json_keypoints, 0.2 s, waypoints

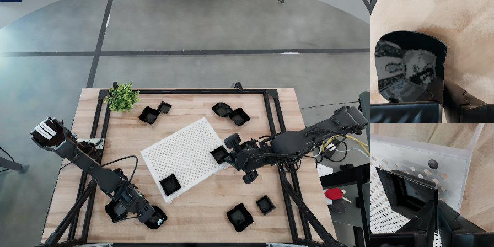R -62 -147 183, 14 53 -83, -78 -46 -43, 2. L -233 180 32, -35 -36 -86, 61 61 -50, 1. Camera -256 12 930, 43 0 -91, 0 -100 -1
{"right": {"points": [-79.2, -211.6, 283.1, -53.1, -142.3, 188.0, -70.7, -152.5, 178.4]}, "left": {"points": [-190.1, 223.3, 136.0, -226.1, 186.8, 27.0, -239.1, 173.7, 37.7]}}

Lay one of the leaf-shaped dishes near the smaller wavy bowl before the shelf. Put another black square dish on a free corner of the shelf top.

{"right": {"points": [-78.9, -211.5, 279.1, -54.2, -142.9, 183.3, -69.8, -152.1, 174.7]}, "left": {"points": [-190.4, 223.7, 131.2, -226.4, 186.5, 22.5, -238.5, 174.2, 32.6]}}
